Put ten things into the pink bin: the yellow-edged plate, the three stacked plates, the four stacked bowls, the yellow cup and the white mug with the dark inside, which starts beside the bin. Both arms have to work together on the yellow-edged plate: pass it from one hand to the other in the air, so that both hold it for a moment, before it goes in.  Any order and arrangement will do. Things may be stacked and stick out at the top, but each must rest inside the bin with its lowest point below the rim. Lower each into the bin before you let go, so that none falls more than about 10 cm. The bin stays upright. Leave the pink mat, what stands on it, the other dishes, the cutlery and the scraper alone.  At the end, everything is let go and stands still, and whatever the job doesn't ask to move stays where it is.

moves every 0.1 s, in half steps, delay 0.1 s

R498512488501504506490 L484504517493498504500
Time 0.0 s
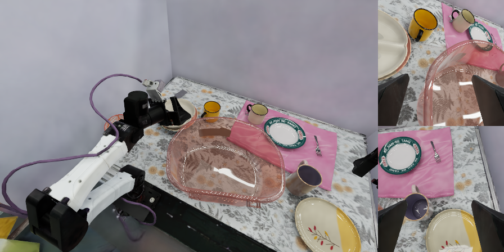C551 R629610302549542576582506444091 L492626369567526570571450450091

R496522475503510510490 L469506535487496509500
R494536460505516518470 L452516555482496512461
R490538451507520521477 L449512561483500514461
R489536449509522525484 L452510558484504513472
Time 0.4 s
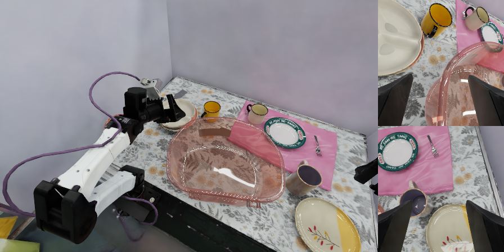C551 R629616297552545573578511438059 L485632378560538571577449463054

R489526463509516520500 L468502538491508509500
R488532465507514521477 L470500537491510509479
R487536464508516523477 L465500541494508510479
R487546455509518525484 L456508558489506513485
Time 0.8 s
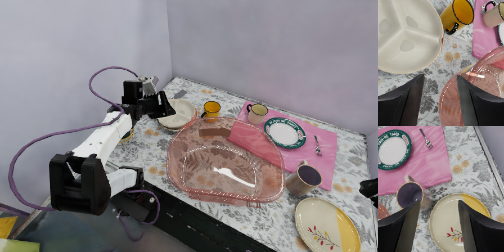C551 R628621291554548569570520431037 L479638385557550566580449469032

R486534465507514521500 L465506544492506511500
R486534465509514520491 L465510541490506510500
R484536466508514523491 L462510543491506512500
R484548457510516527494 L455514556486504512500
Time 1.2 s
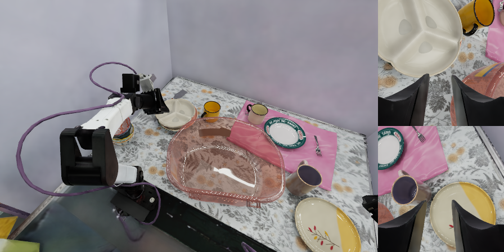C551 R627626284557551565561528425028 L472643392552559561584452475031

R484558449510520531500 L449522561483502514500
R480558450510520531500 L449528557481502515500
R477554458511516528500 L451524552483500516500
R476554459511514528500 L446526552482500517500
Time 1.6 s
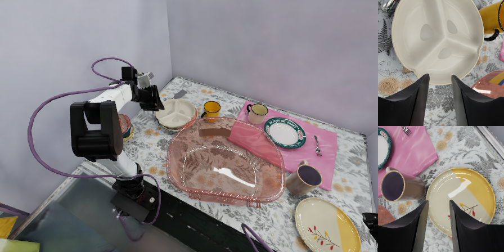C551 R627636274559557558544537418028 L465650402548569554587454482031

R475556457512514530500 L443530554481498519500
R476552460510512527500 L446526552482498517500
R475556461510510527500 L453522539483498516500
R475560461510510527500 L461514525486498512500
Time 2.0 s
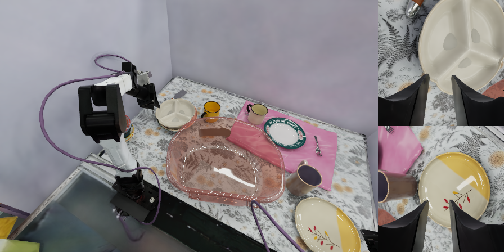C551 R625646264558564551524547415028 L458657411541579545591460488031

R475554466510506522500 L469504519491500509500
R476558463511508524500 L477494512497500506500
R475560466511506526500 L483492507
R477556469511504524500 L488488502
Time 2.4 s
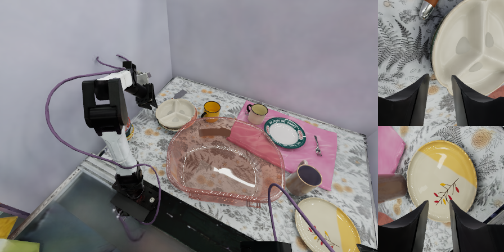C551 R624654257556569547509551415028 L456658412539582543592462490031

R479552473511504521500 L491486505
R481542481510500515500 L491484505
R484534483508500511500 L491484505
R487528489506500508500 L491484505
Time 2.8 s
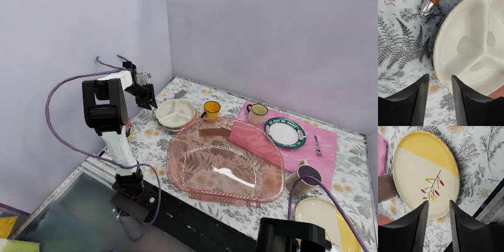C551 R622663250550574545494554416028 L456658412538582542592462490031

R489522492507498505500 L492484506
R490516499506498503500 L492484506
R495510498506498503500 L492486506
R496508500506498503500 L494488506
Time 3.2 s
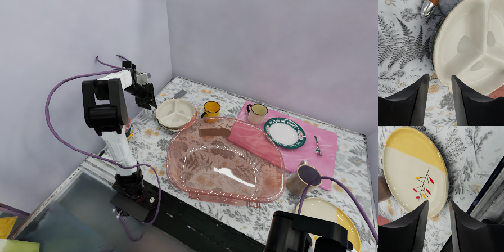C551 R620666248548576544491555417028 L456658412538582542592462490031

R496510497505500502500 L494488506
R497512495505500502500 L494488506
R498510496505500502500 L497490504
R500506500 L496492502
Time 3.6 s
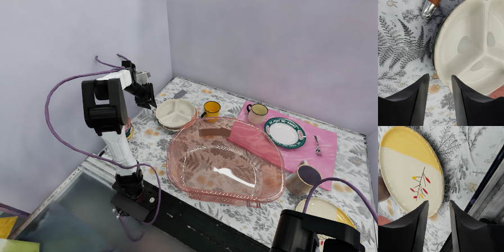C551 R620668246547576544487555418028 L455657412538582543592463490031

L497492504
R500498504503496496500 L497492504
R498498505503496496500 L497492504
R498496505503496496500 L497492504
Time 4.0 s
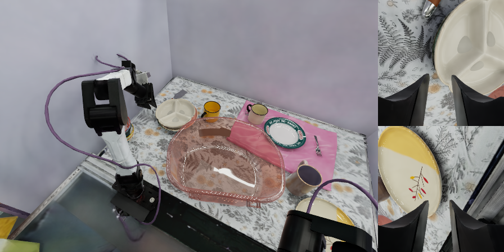C551 R620669246546577545486556418028 L455657412538582543592463490031

R498496505 L497492504
R498496505 L497494504
R499496507
R499496507
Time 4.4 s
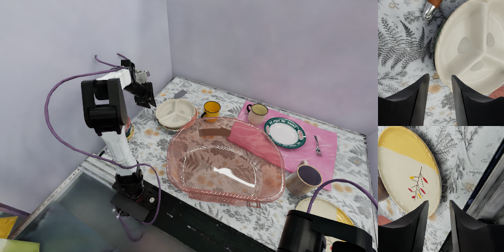C551 R620669246546577545487556418028 L455656413538582543592463490031

R499496507
R499496507
R499496507
R499496507
R499496507
R499496507
R498498505
R498498505
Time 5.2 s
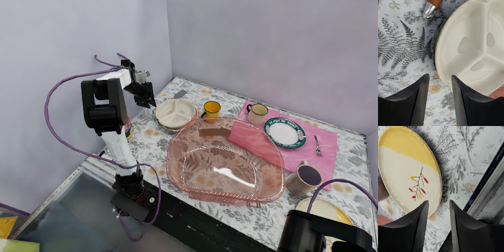C551 R620669246547576546488556418028 L455656413538582543592463490031

R497500504
R497500504
R496500502
hold
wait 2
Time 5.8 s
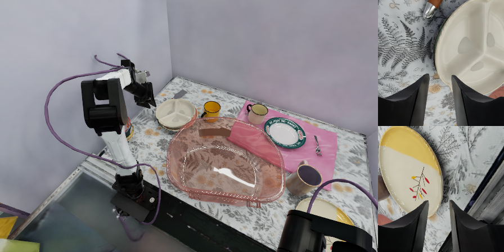C551 R620669246547575546489557418028 L455656413538582543592463490031

hold
R496500502
R497516511 L504518512499500494500
R497530520 L505536522496500488500
R501550531503502501500 L515562524496500488500
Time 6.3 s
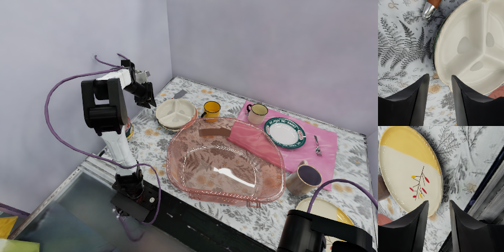C551 R618672249545576548488558419028 L455660413540582541591460490031

R510560535 L526578523499500489500
R518542520498506496500 L525554516502498492500
R524530507495508496500 L528544505503498494500
R530520497493510495500 L527536504
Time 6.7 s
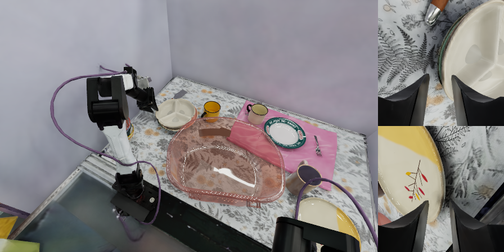C551 R617678254543575551488560421028 L456667415542581541590458491031

R526520497493508495487 L525528500
R520518499492506498487 L520524499
R517514493492508498490 L514516497
R516508491492506498500 L512514496
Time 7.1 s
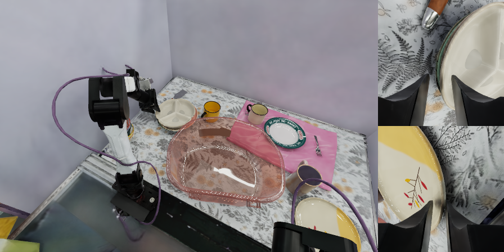C551 R619680256545574551489561421015 L458669416543580543590458489031

R512508489492506498500 L511516492
R510508490490504499500 L511516492
R510508490490504499485 L513516491496498497468
R510508490490504499485 L512516489496498497468
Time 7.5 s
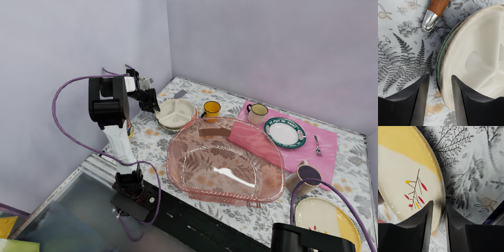C551 R619680256545574549487560421010 L458669417543579543590458489020

R510506490492502498490 L512516489495498498479
R510506490492502498490 L506518490
R510506490492502498490 L508518489
R510506490492502498490 L506518490
R511490492494500497490 L509502491497498499496
R512476493495500496490 L511486492
R515444499499500494490 L514452492500500496496
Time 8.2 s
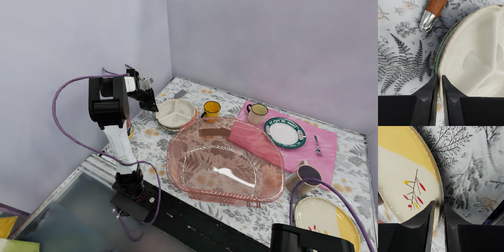C551 R619680256545574550487561422010 L458669417544579543589456489004

R517414502502500492490 L520418494501500493496
R524390503505500488491 L520388496504500491496
R522382504507500487493 L522366499508500489497
R520380496512504484494 L526350493509500488497
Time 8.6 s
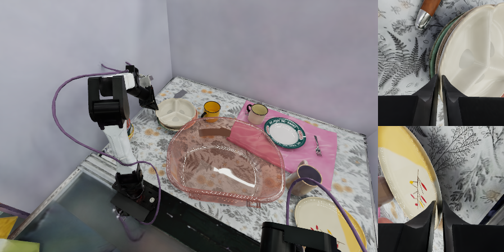C551 R620670255547574548488560421007 L459663416544580540589455490003

R523376488515508478494 L533334485513500486497
R520402491515508478494 L532360483515502485497
R525398484516508466494 L534360461513500486497
R529392478517508459494 L536360444508500485497
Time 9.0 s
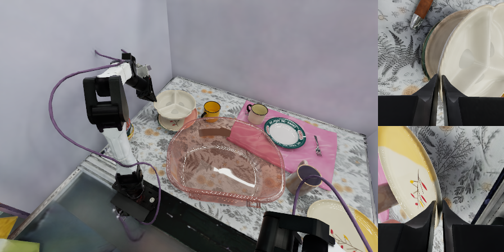C551 R622661250554572543485559421006 L459648416544579543589456489003

R532380483518510457494 L540346426506502486497
R536392494514504458494 L538364443510500485497
R532394517514496458494 L537358434511500487497
R521404552518492470494 L544376429509500486497
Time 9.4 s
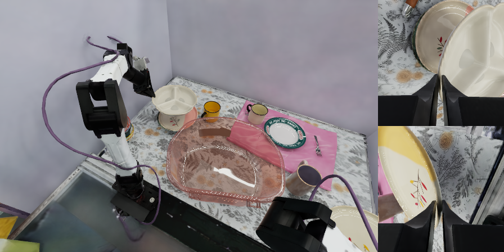C551 R624652244565566538485560422006 L460634409544579543589456488003

R519400569519494476494 L549382422504500486497
R519400574518494479494 L550392428507500487497
R517408582520496487494 L555404425507498487497
R521416577517504493494 L557414429506496490497
